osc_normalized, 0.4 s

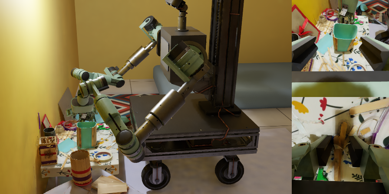R 541 -177 14, 0 0 -100, 93 -37 0, 28. L 549 101 227, 9 -75 -65, -99 -12 -1, 68. Base. Head 0 58. Camera 440 1645 876, -12 -93 -34, -99 13 0

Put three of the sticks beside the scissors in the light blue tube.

[0.004, -0.001, 0.003, -0.002, -0.004, 0.001, 0.95, 0.000, 0.000, 0.000, 0.000, 0.000, 0.000, -0.86, 0.000, 0.000, 0.000, 0.000, 0.000]
